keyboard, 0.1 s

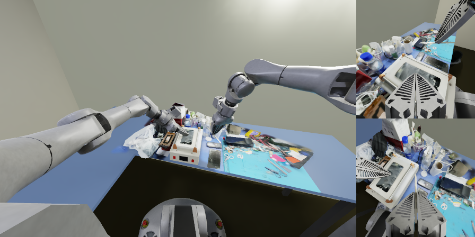R 210 457 620, -10 94 33, 96 0 28, 6. L 55 510 673, 68 70 20, 28 1 -96, 0. Base. Camera 630, 0 51 86, 100 0 0

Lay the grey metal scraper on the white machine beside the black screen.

R> a7 f1 w4 e3 x6
